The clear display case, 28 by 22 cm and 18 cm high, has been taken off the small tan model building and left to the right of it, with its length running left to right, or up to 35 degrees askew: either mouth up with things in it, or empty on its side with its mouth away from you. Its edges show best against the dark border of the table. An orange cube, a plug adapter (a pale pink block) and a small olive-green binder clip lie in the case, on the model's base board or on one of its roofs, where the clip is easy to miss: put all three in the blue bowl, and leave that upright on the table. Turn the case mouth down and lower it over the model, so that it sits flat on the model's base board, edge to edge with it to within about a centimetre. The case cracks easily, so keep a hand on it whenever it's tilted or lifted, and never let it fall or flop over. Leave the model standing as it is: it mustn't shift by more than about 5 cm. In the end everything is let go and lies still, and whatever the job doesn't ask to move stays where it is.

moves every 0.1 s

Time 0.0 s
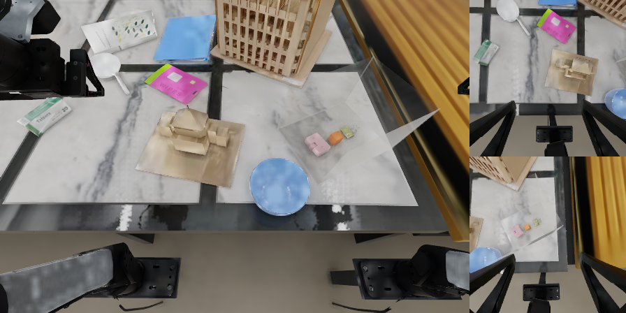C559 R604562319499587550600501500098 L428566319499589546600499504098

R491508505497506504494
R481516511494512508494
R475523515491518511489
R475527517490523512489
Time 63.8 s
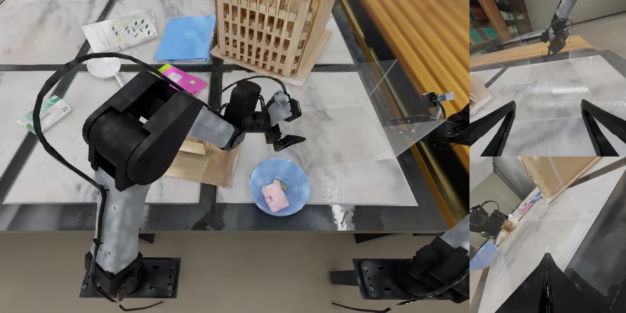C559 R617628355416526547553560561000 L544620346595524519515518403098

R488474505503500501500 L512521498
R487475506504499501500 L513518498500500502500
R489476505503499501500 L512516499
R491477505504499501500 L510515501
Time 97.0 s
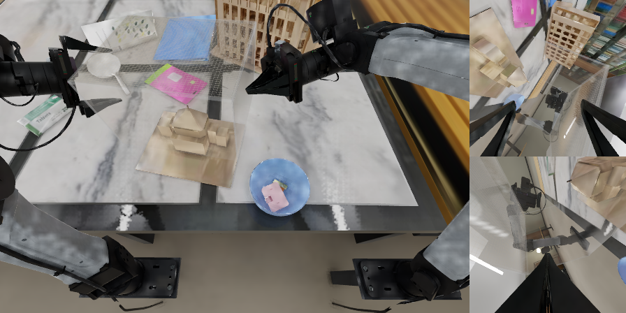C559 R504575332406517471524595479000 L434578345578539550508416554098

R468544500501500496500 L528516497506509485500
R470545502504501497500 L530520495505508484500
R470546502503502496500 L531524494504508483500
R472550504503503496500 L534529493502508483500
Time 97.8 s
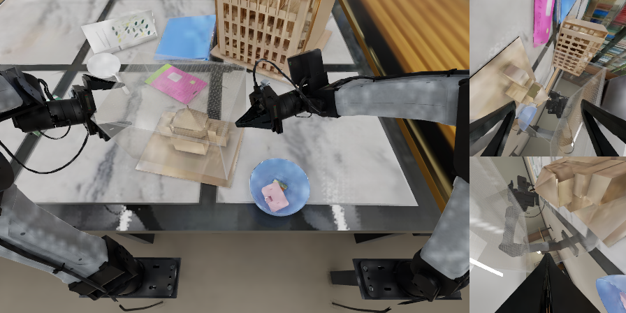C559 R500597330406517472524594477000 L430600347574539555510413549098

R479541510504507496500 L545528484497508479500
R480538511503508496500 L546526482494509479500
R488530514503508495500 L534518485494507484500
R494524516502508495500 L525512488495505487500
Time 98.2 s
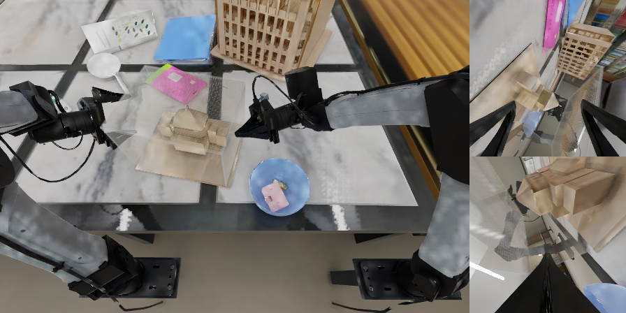C559 R499608331405518474524593473000 L429610347571541557512413549098

R496520517502507495500 L522512489495504488500
R501519516502507496500 L515512490494503489500
R506517515502506497500 L510512490494502489500
R509516514501506497500 L505511491494501490500
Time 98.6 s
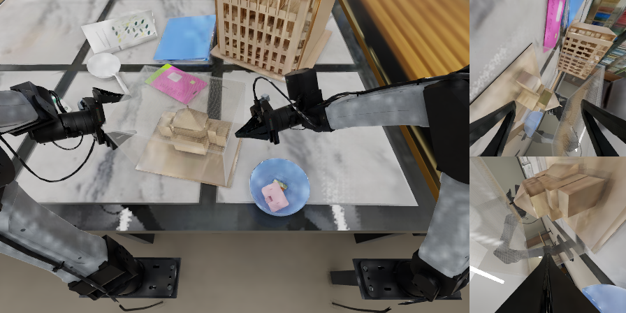C559 R500610331405519476526593472000 L430610346572542556512414549098

R511514515501506497500 L501510493494500491500
R512512516502505498500 L498508495496500492500
R513510516502505498500 L495507496497499493500
R514508515503505499500 L493506497498499494500
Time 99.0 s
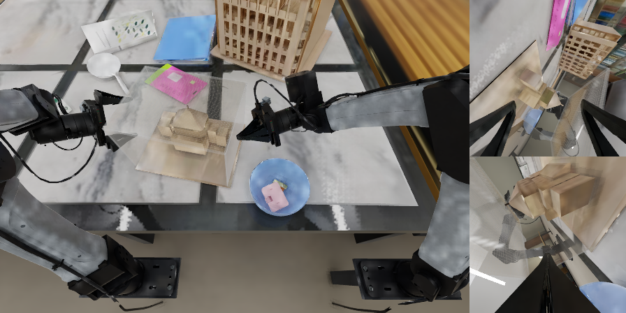C559 R501611331405521476527591470000 L430612345573542554511415552098

R515507515503505499500 L491505498499498495500
R515505515503504500500 L489504500500498496500
R512502515504504500500 L491505499499498496500
R510501514505503501500 L493505498499498496500
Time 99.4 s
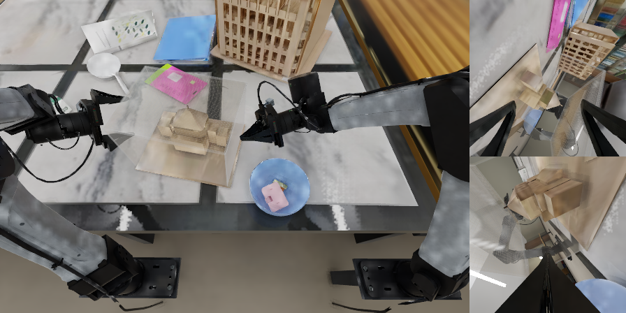C559 R503613331405522478528591469000 L428611346572542554511415552098

R509500513505503501500 L495506497499499495500
R508500513504503501500 L496506497498499495500
R508500513504503501500 L496506498499499495500
R508500513504503501500 L497506498499498496500
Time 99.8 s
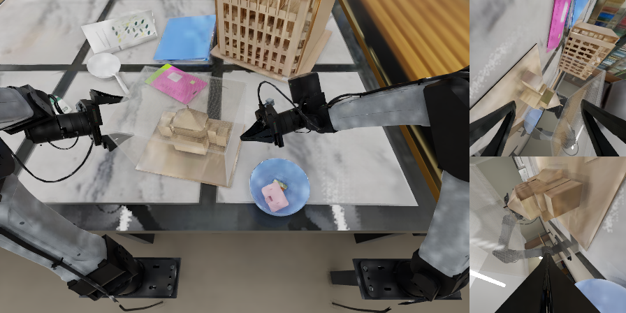C559 R503613331405522478528591469000 L427611346573542554511415552098

R508500513504503501500 L497506498499498495500
R508500513504503501500 L497506497498498495500
R508500513504503501500 L497506497498498495500
R507500511503503500500 L497506497498498495500
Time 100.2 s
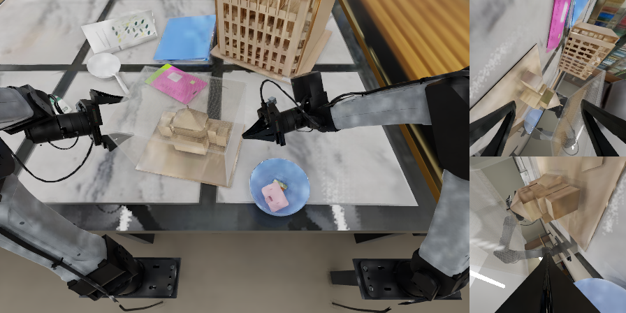C559 R504613333405522479527591470000 L427611346573542554511415552098

R503500507503502500500 L497506497498498495500
R500500504 L498506497498498495500
R500500503 L497506497498498495500
R500500503 L498506497498498495500
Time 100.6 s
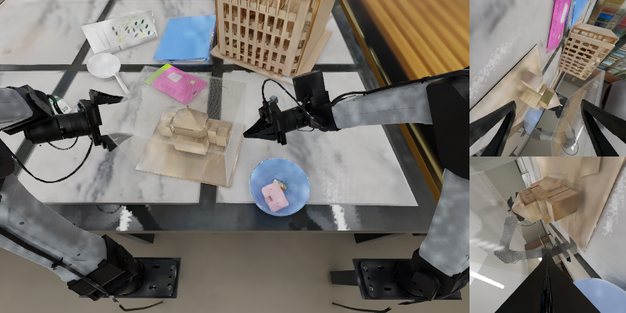C559 R505613334404522480527592471000 L427611346572542554511415552098

R500500503 L499506497498499495500
R499500503 L499506497498499495500
R500500503 L500506497498499495500
R500500503 L499504498499499495500
R500500503 L499504497499499495500
R500500503 L499504497499499495500
R500500503 L500504497499499495500
R500500503 L500504498499499496500
R500500503 L500504497499499495500
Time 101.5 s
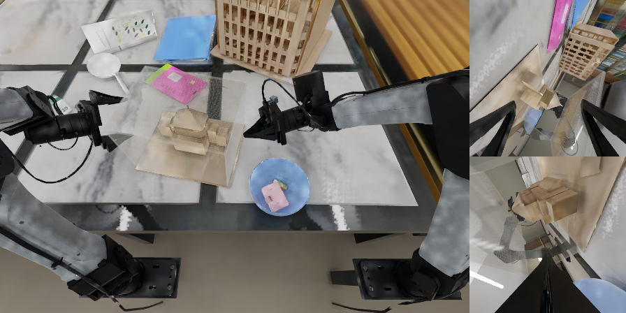C559 R505613334404522480527592471000 L427612346572542554510415552098

R500500503 L500504497499499495500
R499499502 L500504497499499495500
L500504497499499495500
L500504497498499495500
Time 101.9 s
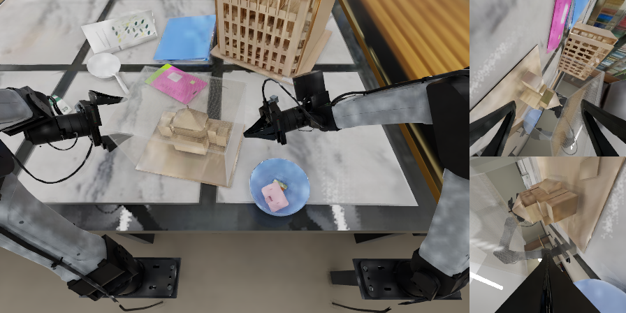C559 R505613334404522481527592471000 L427612346573542555509415552098

L500504497498499496500
L501504498499500497500
L501503498
L501503498
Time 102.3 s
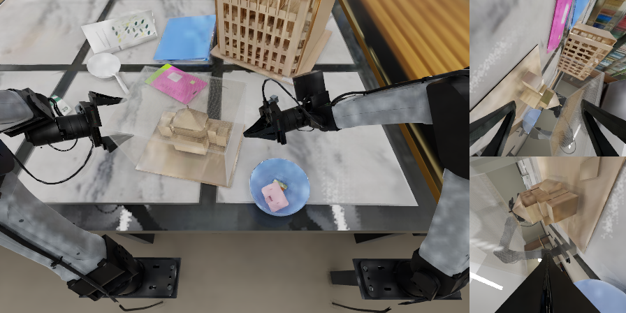C559 R505613334404522481527592472000 L426612346573541555508415552098

L501502498
L501502498
L501502498
R512492496499502500540 L489495499499497499500
R525486492499505500540 L476489500499494499500
R529484491499505500540 L472486502500493499500
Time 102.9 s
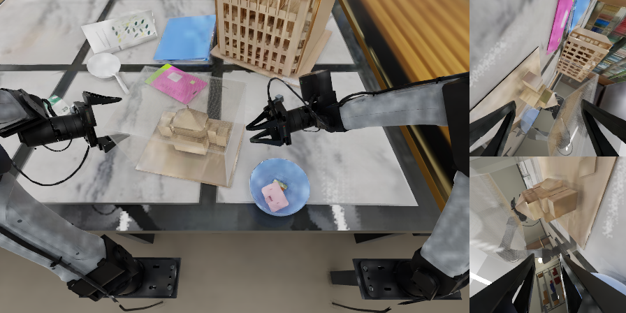C559 R508611333404522483526592471039 L424611345572541556505416554098

R529477487499505500521 L471477500501492500500
R528474479498504500512 L473470495500492500500
R529469472498504500500 L471461491501491500500
R528465473498504500500 L470452490503490502500
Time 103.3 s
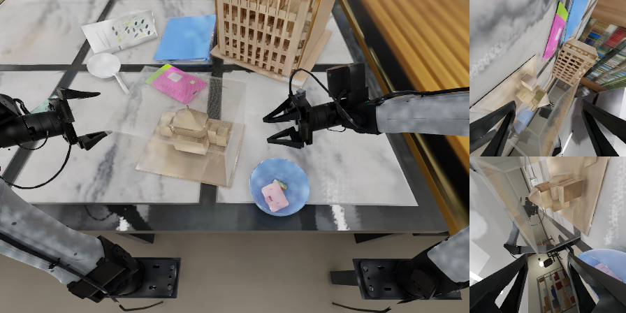C559 R518598327403522490524593472060 L413604344566541563497418557098

R519479481497503500500 L481460493504494503500
R509494490497501499500 L491472497504497504500
R504508495495500498500 L499485500503500502500
R503512496494500498500 L501490499
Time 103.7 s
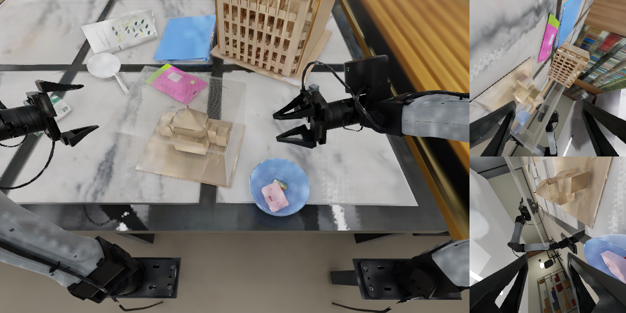C559 R521593324403521492523593472060 L409598343563541566496417555098

R502510498496500499500 L501490500
R502510498496500499500 L500490500502500502500
R502510498496500499500 L500490500502500502500
R502510498496500499500 L500490500502500502500
R502510498496500499500 L500490500502500502500
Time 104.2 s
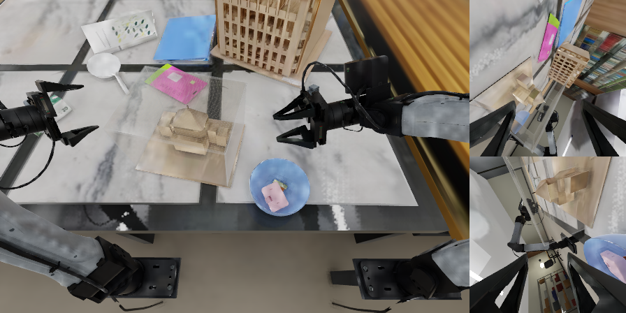C559 R522593324403521492523593472060 L409598343563541566496417555098

R502508498497500499500 L500490500502500502500
R501507499 L500490500
R500505499 L501491500
R500505499 L501495500
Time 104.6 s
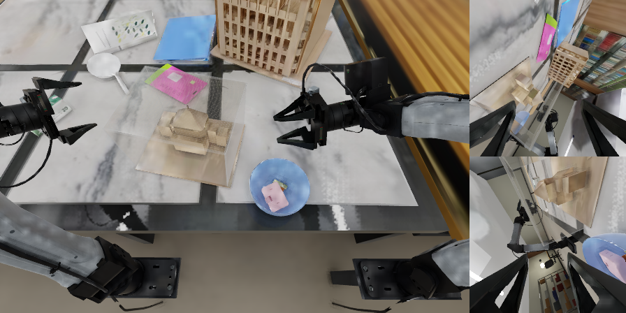C559 R522594323403522492523593471060 L409596343563541566497416554098

R500505499 L501497500
R500505499
R500505499
R500505499
R500504500
R500503500
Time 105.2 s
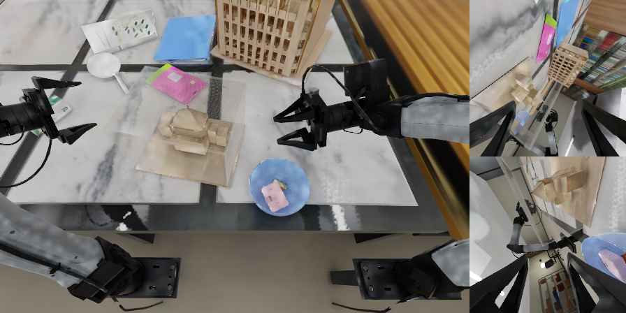C559 R522594323403522492523592470060 L409596343563541567498416554098

R500502500
hold
hold
hold
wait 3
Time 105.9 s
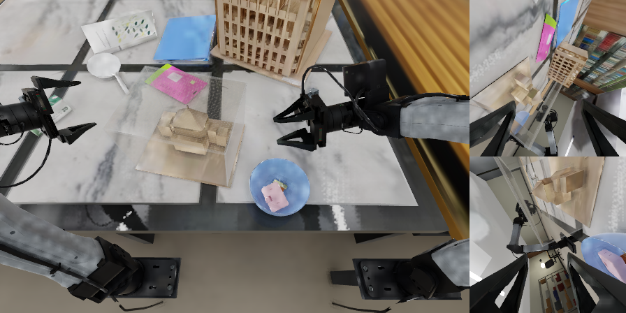C559 R522595323403522492524592470060 L409595343563541567497416554098

hold
hold
hold
hold
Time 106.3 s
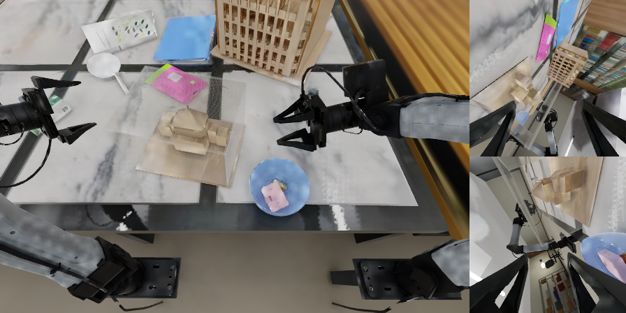C559 R522595323403522492524592469060 L409595343563541567497416554098

hold
hold
hold
hold
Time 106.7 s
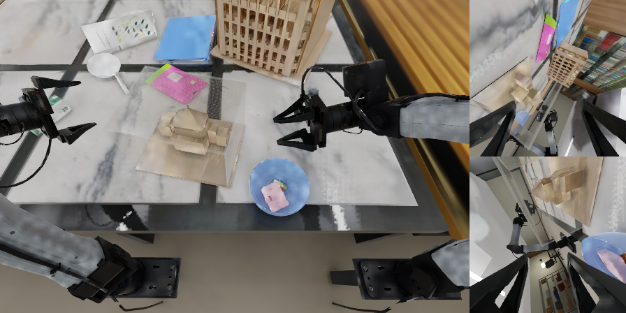C559 R522595323403522491524592469060 L409595343563541567497416554098

hold
hold
hold
hold
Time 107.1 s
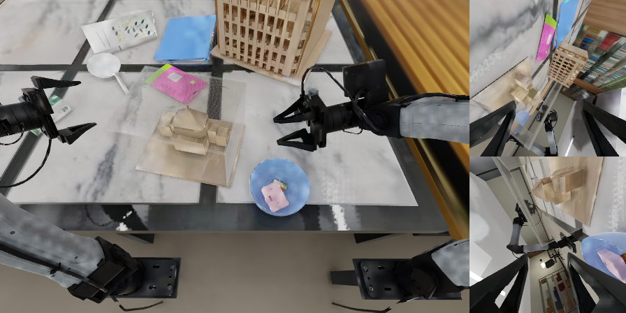C559 R522595323403522491524592469060 L409595343563541567497416554098

done
